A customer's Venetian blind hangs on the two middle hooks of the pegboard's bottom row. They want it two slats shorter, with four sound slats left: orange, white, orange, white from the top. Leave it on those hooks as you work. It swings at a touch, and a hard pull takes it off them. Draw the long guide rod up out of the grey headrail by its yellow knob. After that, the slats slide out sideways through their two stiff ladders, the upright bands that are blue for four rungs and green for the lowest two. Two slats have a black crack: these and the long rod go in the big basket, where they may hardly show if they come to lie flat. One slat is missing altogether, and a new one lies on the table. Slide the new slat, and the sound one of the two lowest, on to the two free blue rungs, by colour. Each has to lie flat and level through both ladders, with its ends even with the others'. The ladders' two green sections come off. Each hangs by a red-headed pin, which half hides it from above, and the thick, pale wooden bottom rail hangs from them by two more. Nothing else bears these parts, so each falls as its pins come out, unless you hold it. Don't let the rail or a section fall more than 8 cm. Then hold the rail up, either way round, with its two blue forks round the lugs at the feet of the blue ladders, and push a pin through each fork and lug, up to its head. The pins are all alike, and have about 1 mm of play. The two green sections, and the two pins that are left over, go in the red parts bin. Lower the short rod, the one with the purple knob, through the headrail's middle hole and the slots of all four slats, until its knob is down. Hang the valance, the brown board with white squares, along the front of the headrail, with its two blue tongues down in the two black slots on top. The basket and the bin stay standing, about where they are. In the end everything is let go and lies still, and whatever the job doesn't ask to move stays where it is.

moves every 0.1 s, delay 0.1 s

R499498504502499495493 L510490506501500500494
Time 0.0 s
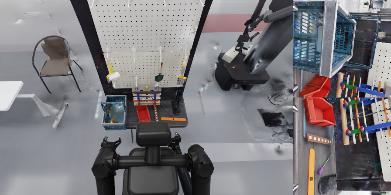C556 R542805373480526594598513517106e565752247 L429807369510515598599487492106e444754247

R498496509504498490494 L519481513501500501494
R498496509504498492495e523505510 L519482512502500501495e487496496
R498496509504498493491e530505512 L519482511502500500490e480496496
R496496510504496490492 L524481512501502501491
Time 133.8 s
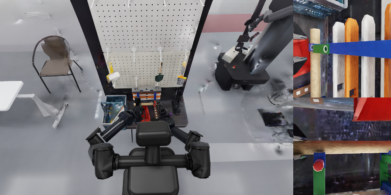C556 R524804443469500595500400500024e572752330 L480791426497565576600500503031e419748329

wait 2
L499499509
L500500516
L500499518
L500499515
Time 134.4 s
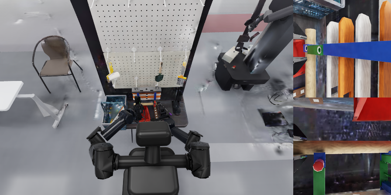C556 R524804443469500595500400500024e572752330 L479791430497564576600500504031e420748330

L500499510
L500499508
L500500507
L500500508
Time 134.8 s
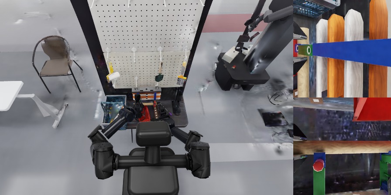C556 R524804443469500595500400500024e572752330 L479791434497564576600500504031e422747333

L501500507
L501499507
L500500506
L500500504500500500469
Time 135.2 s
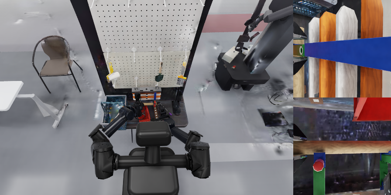C556 R524804443469500595500400500024e572752330 L479791437497564577600500504031e423746334

L500500501500500500469
L501500500500500500480
L501500500500500500482
L501500500500500500482
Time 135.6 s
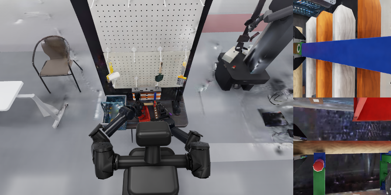C556 R524804443469500595500400500024e572752330 L479791437497564576600500504018e424746335

L500500500500500500482
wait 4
L507500500
L515500500
L521500498
L521500497
L513501486
